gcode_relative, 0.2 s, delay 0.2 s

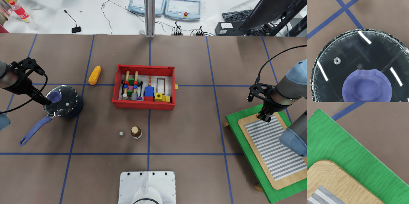R 367 -524 155, -13 -22 -97, 86 -51 0, 20. L 443 469 178, 0 0 -100, -62 -78 0, 82. Camera 188 -20 788, 36 -1 -93, 0 -100 1

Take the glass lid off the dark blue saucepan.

T1 G91 G1 X0.0 Y0.0 Z0.0 A0.0 B0.0 C0.0 S0.2
T2 G91 G1 X4.5 Y-3.9 Z-4.7 A0.0 B0.0 C0.0 S82.5
